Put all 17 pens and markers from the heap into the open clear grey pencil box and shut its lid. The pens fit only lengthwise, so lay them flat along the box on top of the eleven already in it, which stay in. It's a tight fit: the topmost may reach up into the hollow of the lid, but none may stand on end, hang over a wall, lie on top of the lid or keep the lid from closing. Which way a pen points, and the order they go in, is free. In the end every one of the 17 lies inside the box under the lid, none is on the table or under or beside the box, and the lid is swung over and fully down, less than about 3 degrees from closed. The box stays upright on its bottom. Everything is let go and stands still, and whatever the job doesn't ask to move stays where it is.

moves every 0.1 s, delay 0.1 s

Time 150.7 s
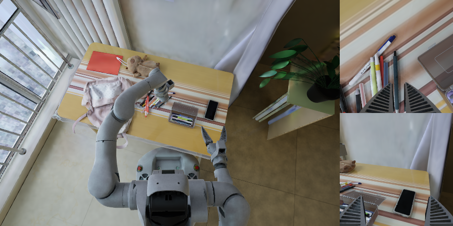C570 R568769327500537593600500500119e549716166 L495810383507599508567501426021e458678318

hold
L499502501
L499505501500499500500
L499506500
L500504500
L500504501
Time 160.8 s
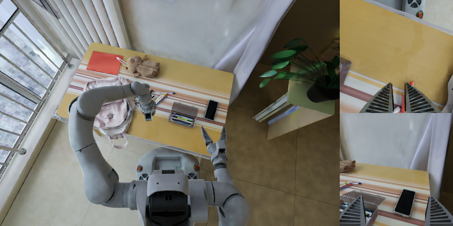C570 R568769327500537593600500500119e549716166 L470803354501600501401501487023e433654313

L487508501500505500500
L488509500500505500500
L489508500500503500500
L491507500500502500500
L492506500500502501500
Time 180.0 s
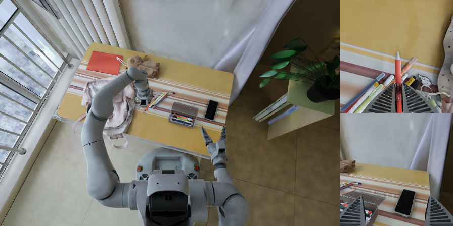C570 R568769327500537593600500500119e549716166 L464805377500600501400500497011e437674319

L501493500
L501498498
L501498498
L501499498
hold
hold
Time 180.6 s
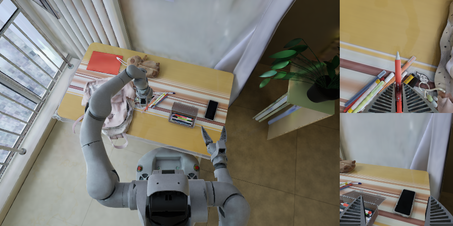C570 R568769327500537593600500500119e549716166 L464803377500600501400500497011e436671318

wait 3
L512499495500494500490
L524499491500488500490
L528500492501484500490
L528500492501482501490
L527499491501481501490
L528499491501481500490
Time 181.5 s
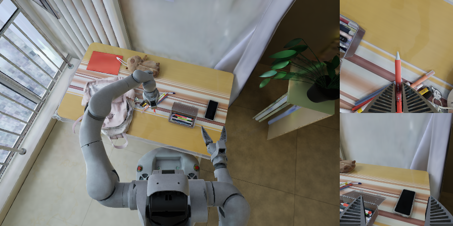C570 R568769327500537593600500500119e549716166 L478803372500600501405500469011e437669318

L528499491501481500490
L528500491501482501490
L528500490501482501490
L528501490501481501490
L528501489500481501490
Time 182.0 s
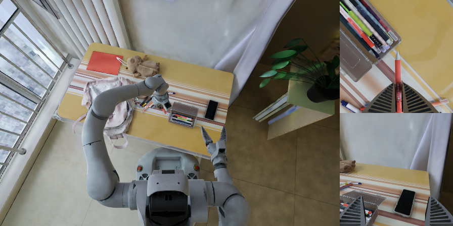C570 R568769327500537593600500500119e549716166 L491802367500600502419501441011e442668318

L528501489500482501490
L528502489501482501490
L528502488501481501490
L528502489501481500490
L528502490501482500490
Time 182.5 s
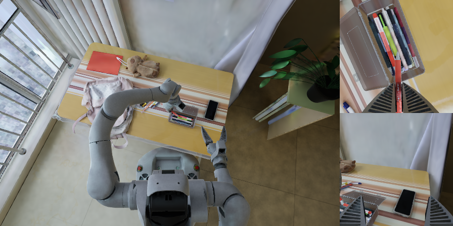C570 R568769327500537593600500500119e549716166 L506802361499600501443500418011e451669318

L527502491500481501490
L528502490500481501490
L529505490501487501490
L526507490501493501490
L523506491501496500490
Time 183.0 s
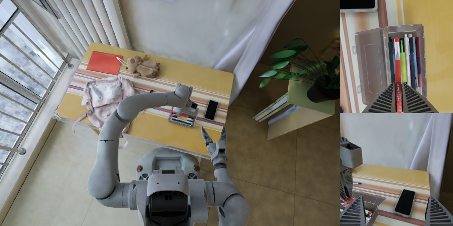C570 R568769327500537593600500500119e549716166 L521802356498600501468500405011e463674317

L517504495501497500490
L508507498
L502510500
L499507502500499500514
L499503503500500500509
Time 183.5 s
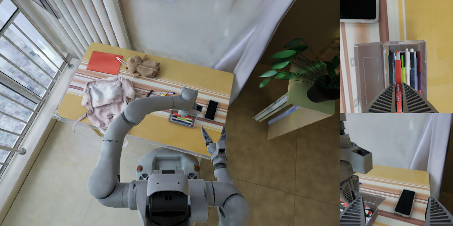C570 R568769327500537593600500500119e549716166 L527805354498600501472500404011e469677315

L499502503501500500507
L498502502
L498501502
L498501502
L499497502
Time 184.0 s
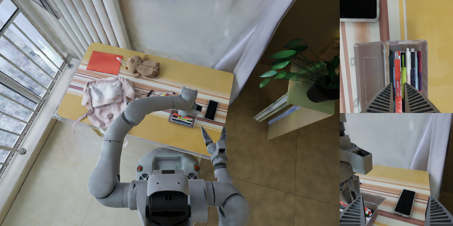C570 R568769327500537593600500500119e549716166 L527805354498600501472501404019e469677315

L499494501
L499488501
L500484500
L500489500
L500495500
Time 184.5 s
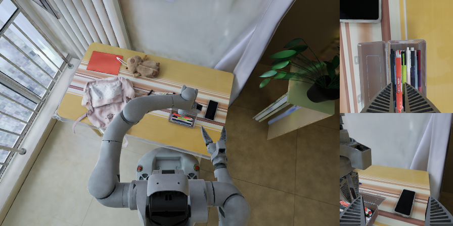C570 R568769327500537593600500500119e549716166 L527802355498600502472501404019e468675315

hold
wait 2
L487500501499497500500
L474501504499494500500
L465501509501488500500
L464500509501483500500
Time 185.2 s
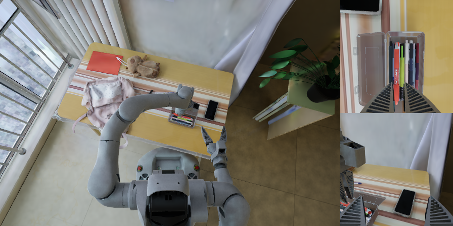C570 R568769327500537593600500500119e549716166 L520801355498600501478501402019e463674317

L474501506500488500500
L473502506500488500500
L469502506500484499500
L473503505500488500500
L472504504500488501500
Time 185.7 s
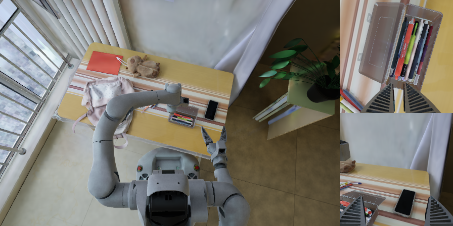C570 R568769327500537593600500500119e549716166 L505801359499600501504501400019e449675319

L469502506500485500500
L474503505500488500500e483498500
L473504504500488500505e483498499
L468499511502485500505
L473501508501488500500
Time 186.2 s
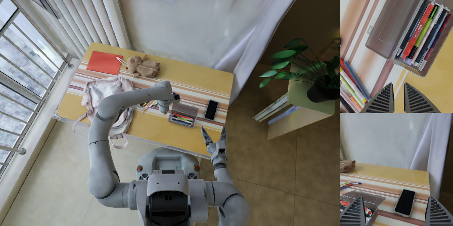C570 R568769327500537593600500500119e549716166 L494801361499600501525501403021e440676319

L472505503499488500500
L468503505500484500500e484491497
L472500510501488501500
L473498514502488500500
L469500510501484499500
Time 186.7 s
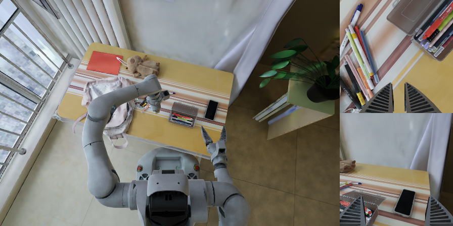C570 R568769327500537593600500500119e549716166 L481802362499600500546501411023e431676318

L472502507501488501500
L472504507501488501500
L470505507500486500500e486497496
L472505508500488500500e490494497
L481507510502493500500
